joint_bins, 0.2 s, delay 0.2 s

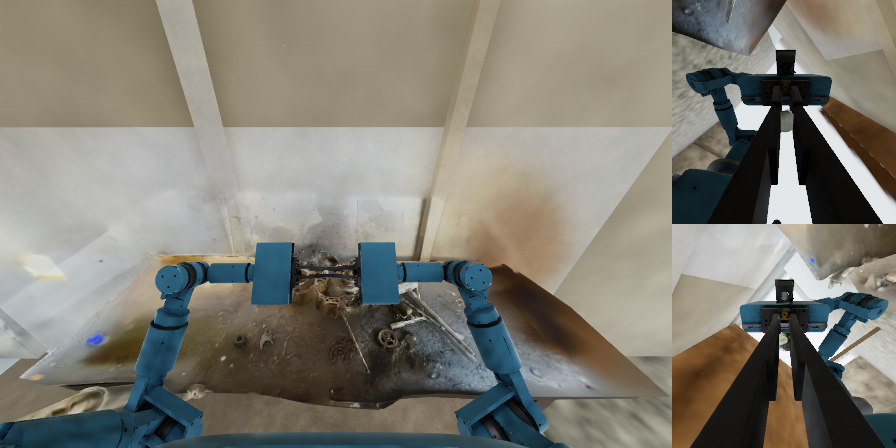R joints 136 -99 69 93 79 -70 -81, 441 15 341, 0 100 0, -71 0 -70, 9. L joints -114 -95 111 -118 -76 74 -100, 438 39 343, 0 -100 1, 71 1 70, 9. Torso joints 330. Base. Camera 53 2 697, 87 0 -49, 0 -100 0

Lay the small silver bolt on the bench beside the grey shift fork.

128 128 128 128 128 128 128 14 128 128 128 128 128 128 128 7 128 128 128 128
